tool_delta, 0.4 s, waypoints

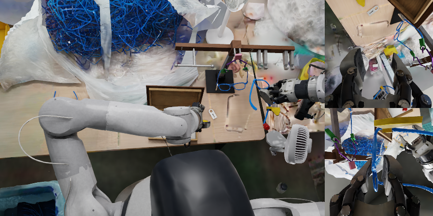R 340 821 350, -65 72 23, -50 -18 -85, 17. L 151 933 308, 43 82 39, -10 -39 92, 50. Camera 1144, 0 94 34, 100 0 0

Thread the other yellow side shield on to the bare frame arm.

R500501500500500500483 L526486616518543469501
